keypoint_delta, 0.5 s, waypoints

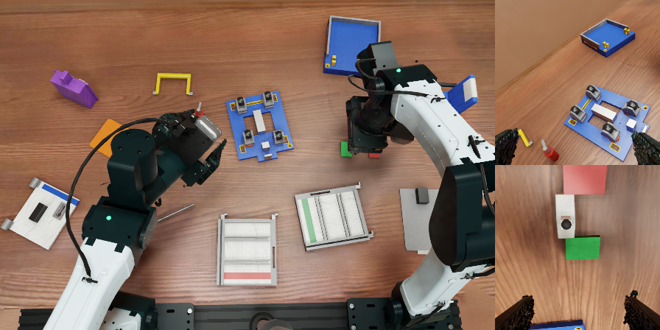R 224 814 345, -8 99 7, -2 7 -100, 54. L -71 669 297, 53 38 76, 72 27 -64, 69. Camera 899, 0 95 33, 100 0 0

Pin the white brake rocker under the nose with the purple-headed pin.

R564505482573498487563495497 L561503565519510440569516461
